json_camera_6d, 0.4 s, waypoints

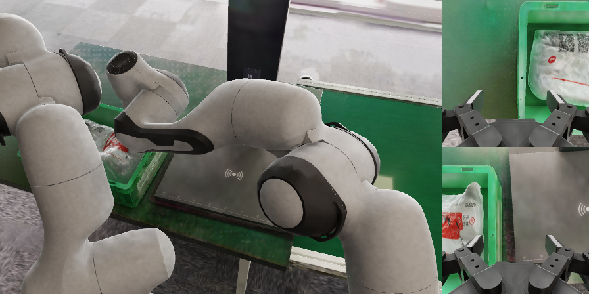R -179 -27 989, 8 45 89, 94 26 -21, 85. L -603 -145 1078, 1 65 76, 95 24 -22, 85. Camera 939, 0 -65 -76
{"right": {"position": [-0.179, -0.027, 0.989], "rotation": [0.324, -0.854, 0.407, 0.943, 0.257, -0.212], "gripper": 0.085}, "left": {"position": [-0.603, -0.145, 1.078], "rotation": [0.325, -0.724, 0.609, 0.946, 0.243, -0.216], "gripper": 0.085}}

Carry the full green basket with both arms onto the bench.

{"done": true}
